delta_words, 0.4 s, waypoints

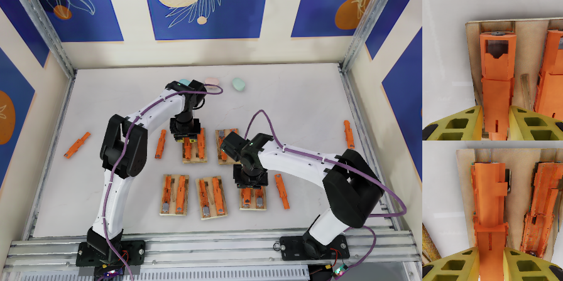R 104 902 368, -1 100 2, 100 1 -5, 18. L -99 911 547, -1 100 -3, 100 1 3, 19. Camera 954, -1 86 51, 100 2 0

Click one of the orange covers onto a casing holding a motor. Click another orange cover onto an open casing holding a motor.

R left 5 down 1 away 1 ccw 1 close 14 L right 1 up 10 away 2 tipaway 2 ccw 1 tipright 1 close 12
